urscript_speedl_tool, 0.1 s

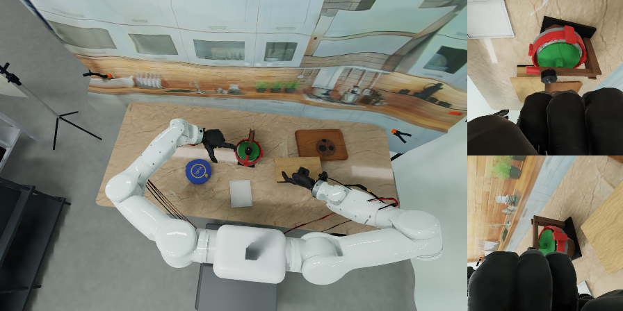R 325 1098 412, 17 56 81, 98 1 -21, 89, tips -67 -87 182, -54 -211 202, -24 -119 108, -11 -113 98, 0 -120 88. L -45 1067 483, 14 93 -34, 83 7 55, 89, tips -89 98 193, -75 209 191, -32 128 106, -16 126 95, -5 130 83. Camera 1332, 1 92 40, 100 -1 0

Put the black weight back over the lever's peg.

halt
